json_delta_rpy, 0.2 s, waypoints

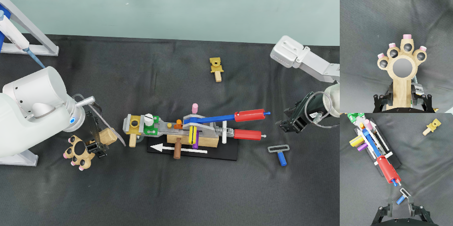R 533 -163 183, 17 38 -91, 85 -52 -6, 29. L 481 221 123, 11 -24 -96, 93 37 1, 31. Camera 141 45 955, 45 4 -89, 8 -100 0

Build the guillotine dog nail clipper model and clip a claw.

{"right": {"position": {"x": -5.0, "y": -4.6, "z": -10.9}, "rotation": {"roll": -0.6, "pitch": 0.4, "yaw": -7.4}}, "left": {"position": {"x": -4.8, "y": 6.1, "z": -27.6}, "rotation": {"roll": 7.3, "pitch": 3.0, "yaw": 0.2}, "grip": 0.24}}
